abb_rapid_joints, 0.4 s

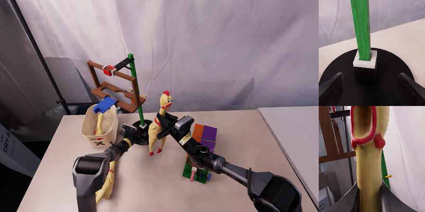R joints 39 99 -62 -1 -47 12, 397 36 371, 74 62 25, 67 -72 -18, 18. L joints -9 125 -60 35 -37 -21, 519 165 91, 82 -42 -40, -46 -89 -2, 69. Camera -63 51 894, 70 -1 -71, -3 -100 -2
T_ROB_R: MoveAbsJ [38.6,99.4,-61.9,-1.0,-46.9,12.1], vmax, fine, tool0;
T_ROB_R: g_MoveTo 18.3;
T_ROB_L: MoveAbsJ [-8.6,125.3,-60.4,35.3,-36.9,-21.5], vmax, fine, tool0;
T_ROB_L: g_MoveTo 69.1;

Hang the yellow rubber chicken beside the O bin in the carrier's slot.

T_ROB_R: g_MoveTo 0.0;
T_ROB_L: MoveAbsJ [-8.0,127.4,-62.5,35.7,-39.0,-22.2], vmax, fine, tool0;
T_ROB_L: g_MoveTo 70.1;
